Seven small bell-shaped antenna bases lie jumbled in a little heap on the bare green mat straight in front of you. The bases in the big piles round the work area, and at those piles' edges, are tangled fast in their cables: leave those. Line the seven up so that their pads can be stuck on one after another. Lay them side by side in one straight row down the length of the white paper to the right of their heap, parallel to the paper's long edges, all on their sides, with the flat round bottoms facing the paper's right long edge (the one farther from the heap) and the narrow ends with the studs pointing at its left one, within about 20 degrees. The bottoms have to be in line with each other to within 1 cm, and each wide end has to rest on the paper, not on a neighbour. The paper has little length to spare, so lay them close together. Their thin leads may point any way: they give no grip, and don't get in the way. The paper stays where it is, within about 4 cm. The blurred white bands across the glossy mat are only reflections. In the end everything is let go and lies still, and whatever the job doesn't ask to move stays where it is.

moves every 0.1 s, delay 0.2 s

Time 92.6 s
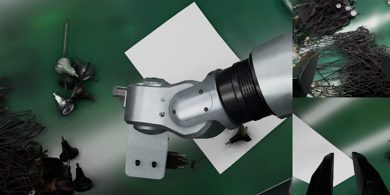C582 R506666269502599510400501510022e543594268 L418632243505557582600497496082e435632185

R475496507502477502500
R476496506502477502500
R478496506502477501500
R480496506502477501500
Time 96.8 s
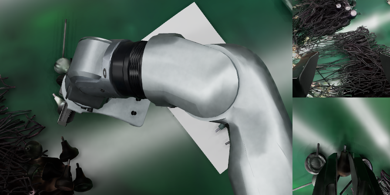C582 R480677275484599505466499406013e519600266 L418632243505557582600497496082e435632185

R503496499
R503487499
R503475498
R500467497
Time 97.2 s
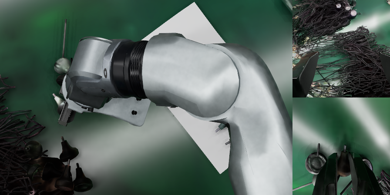C582 R481676275485599506467500406013e520599267 L418632243505557582600497496082e435632185

R499476495
R499490494
R498497496
R498498498
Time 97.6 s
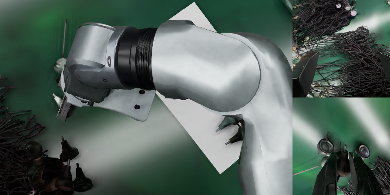C582 R482668276486599506467501406013e521594267 L418632243505557582600497496082e435632185

R498498498
R497498498
R498498499
R499498500
hold
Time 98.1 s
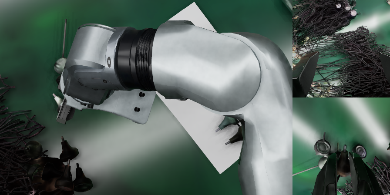C582 R481668275485599505467500406013e521594267 L418632243505557582600497496082e435632185

hold
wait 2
R510500499500508500490
R519500499500517499490
R524501496498522500490
